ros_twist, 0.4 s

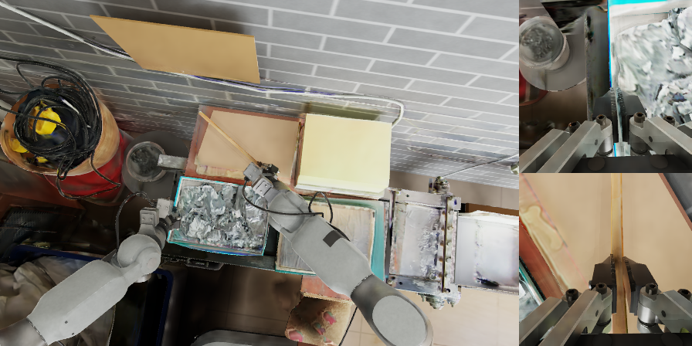R 701 87 78, 53 29 -79, 79 -52 34, 11. L 528 323 58, 43 0 -90, 1 -100 0, 2. Camera 459 47 1253, 18 3 -98, 14 -99 0

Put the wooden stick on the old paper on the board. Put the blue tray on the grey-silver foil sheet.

right_twist: {linear: {x: 0.023, y: 0.014, z: -0.071}, angular: {x: 0.00, y: 0.00, z: 0.00}}
right_gripper: {position: 0.000}
left_twist: {linear: {x: 0.001, y: 0.001, z: -0.023}, angular: {x: 0.00, y: -0.11, z: 0.01}}
left_gripper: {position: 0.000}
